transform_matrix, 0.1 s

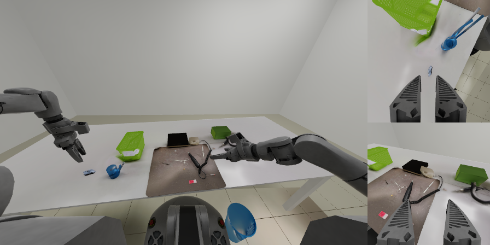R 344 -200 114, 61 36 -71, 51 -86 0, 118. L 293 612 141, 0 0 -100, -89 -46 0, 50. Base. Camera -122 25 609, 87 0 -50, 0 -100 0
right matrix: 0.611 0.505 0.610 0.344 0.358 -0.863 0.356 -0.200 0.706 0.001 -0.708 0.114; gripper: 0.118
left matrix: 0.464 -0.886 0.003 0.293 -0.886 -0.464 -0.001 0.612 0.003 -0.002 -1.000 0.141; gripper: 0.050
base: 0.000 0.000 0.000

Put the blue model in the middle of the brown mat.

right matrix: 0.609 0.506 0.611 0.344 0.360 -0.863 0.355 -0.200 0.706 0.004 -0.708 0.114
left matrix: 0.455 -0.890 0.006 0.295 -0.890 -0.455 -0.001 0.612 0.004 -0.005 -1.000 0.135; gripper: 0.049
